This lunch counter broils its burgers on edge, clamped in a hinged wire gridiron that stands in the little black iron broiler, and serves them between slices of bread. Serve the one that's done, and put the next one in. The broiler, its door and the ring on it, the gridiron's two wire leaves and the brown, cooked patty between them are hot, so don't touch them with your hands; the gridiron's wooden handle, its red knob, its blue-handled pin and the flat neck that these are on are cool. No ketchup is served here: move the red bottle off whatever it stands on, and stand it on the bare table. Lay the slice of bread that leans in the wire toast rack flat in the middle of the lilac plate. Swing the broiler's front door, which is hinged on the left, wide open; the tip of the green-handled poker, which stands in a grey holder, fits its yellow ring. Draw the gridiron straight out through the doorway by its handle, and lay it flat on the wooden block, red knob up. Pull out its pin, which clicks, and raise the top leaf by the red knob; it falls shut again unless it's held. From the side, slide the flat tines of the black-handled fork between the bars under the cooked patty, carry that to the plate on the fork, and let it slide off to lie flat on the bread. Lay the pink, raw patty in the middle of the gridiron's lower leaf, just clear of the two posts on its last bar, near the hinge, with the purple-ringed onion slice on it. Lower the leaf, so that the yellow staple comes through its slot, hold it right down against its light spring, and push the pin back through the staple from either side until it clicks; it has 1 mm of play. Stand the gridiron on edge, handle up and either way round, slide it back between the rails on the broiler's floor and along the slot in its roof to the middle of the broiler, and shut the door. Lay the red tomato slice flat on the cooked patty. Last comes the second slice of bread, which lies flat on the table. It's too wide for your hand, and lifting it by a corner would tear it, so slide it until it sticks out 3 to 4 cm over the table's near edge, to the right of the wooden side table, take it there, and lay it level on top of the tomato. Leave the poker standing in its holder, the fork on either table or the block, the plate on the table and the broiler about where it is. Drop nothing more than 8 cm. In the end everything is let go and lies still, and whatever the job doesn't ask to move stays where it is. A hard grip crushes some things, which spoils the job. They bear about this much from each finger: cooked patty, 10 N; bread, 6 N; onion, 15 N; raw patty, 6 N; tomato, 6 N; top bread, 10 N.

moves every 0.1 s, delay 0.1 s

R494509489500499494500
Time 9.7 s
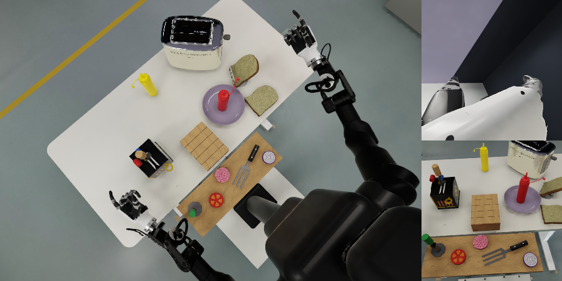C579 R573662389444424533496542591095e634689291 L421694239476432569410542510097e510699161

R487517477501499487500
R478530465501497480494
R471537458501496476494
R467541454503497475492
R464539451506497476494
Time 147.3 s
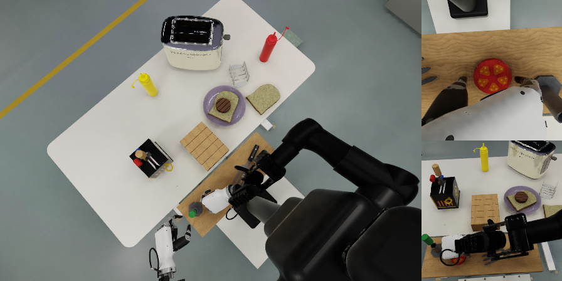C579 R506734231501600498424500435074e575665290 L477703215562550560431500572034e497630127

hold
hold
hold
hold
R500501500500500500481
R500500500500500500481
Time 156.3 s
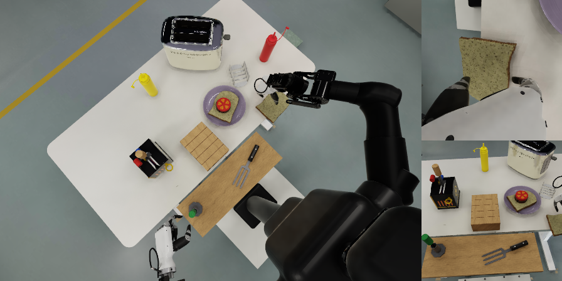C579 R565726341530591472431541560065e621646312 L477702215562550560431500572035e497630127

R499484502
R499494501e499493500
Re498495500
hold
hold
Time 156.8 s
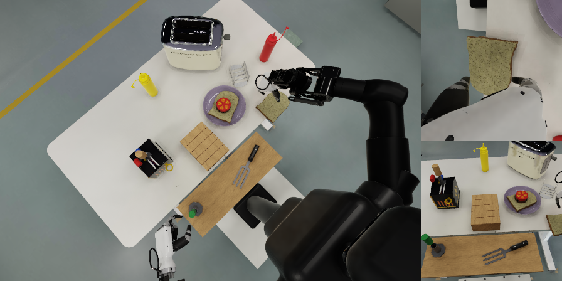C579 R565719342530591473431541560065e623642312 L477702215562550560431500572035e497630127

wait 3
R503497496497506503500
R507494492494511506500
R513490490491517509496
R516488487488522512500
R519488487487525513500
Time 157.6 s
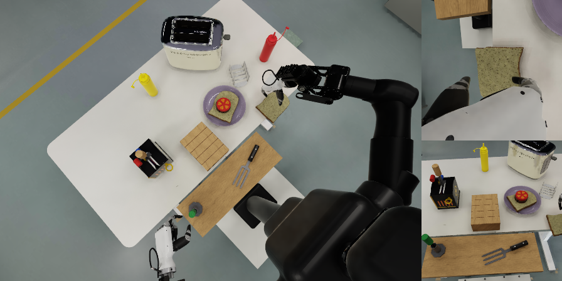C579 R567716337513590458439541568065e630641311 L477702215562550560431500572035e497630127

R520489487486526513500e536486488
R521490487486526512495e534485486
R521490489487526511495
R520494489486527511495
R520498490486527511500
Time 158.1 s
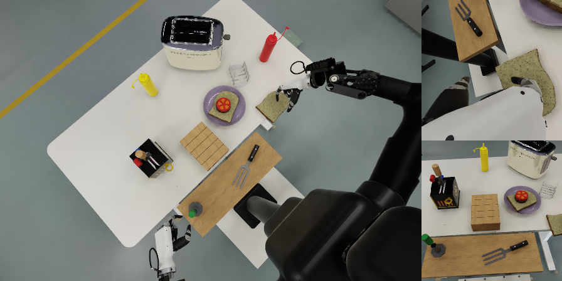C579 R575710329467573439463549579062e647635304 L477702215562550560431500572035e497630127

R520501491487527510500
R519503490486528510500
R518505490486528510494
R518506491487528510494
R516507490487527510495
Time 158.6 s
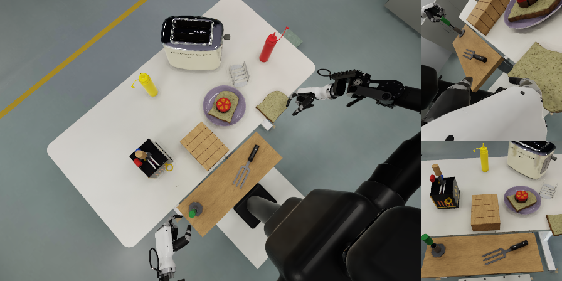C579 R582710324429549449488563577056e659631296 L477702215562550560431500572035e497630127

R515507490486527510500
R514508490486527510500
R513508490486527511500
R511510490486526511495
R511512491486526511495
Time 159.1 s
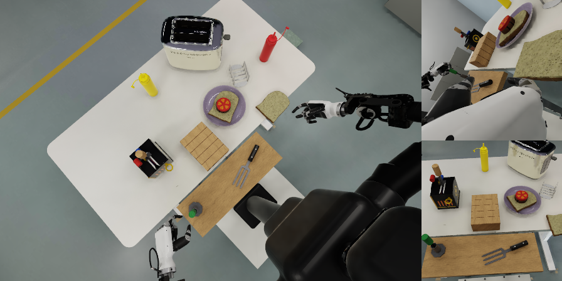C579 R588712320402518488508582556050e663626290 L477702215562550560431500572035e497630127

R508514492485526511500
R506517492484526511500
R501520495484525512500
R499525496483524512500
R495531501483523511500
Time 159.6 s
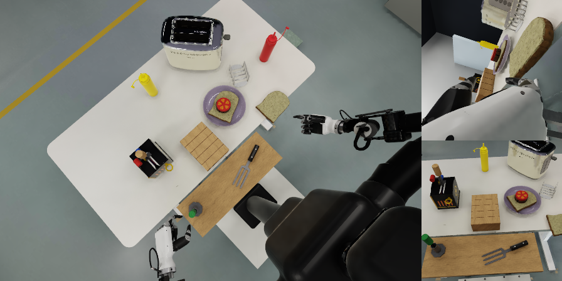C579 R591718318405500530510595530046e661630293 L477702215562550560431500572035e497630127

R493537506483522509500
R490534506486517507500
R489529506489513505500e491531507
R494516504494507503500e497519501
R499507499
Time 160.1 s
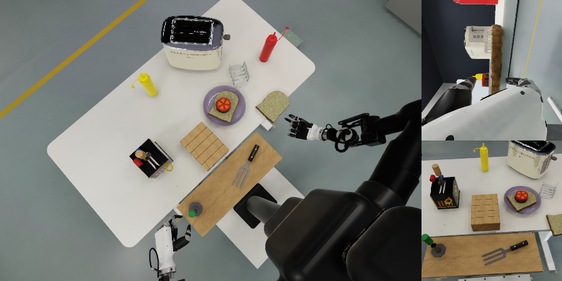C579 R587734322423499564500600501046e655646300 L477702215562550560431500572035e497630127

R501503499
hold
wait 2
R495501506500499500500
R489501512
R486499514
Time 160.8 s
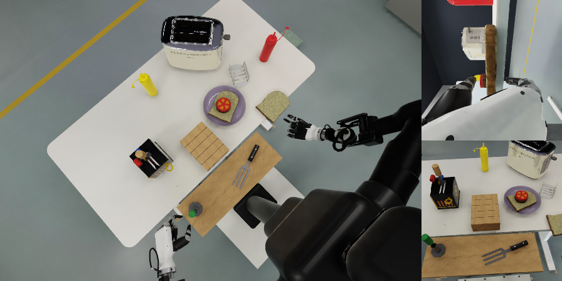C579 R587735323423501564500600499046e655648300 L477702215562550560431500572035e497630127

R487499512
R490499510
R494499505
R495500504
R494500505
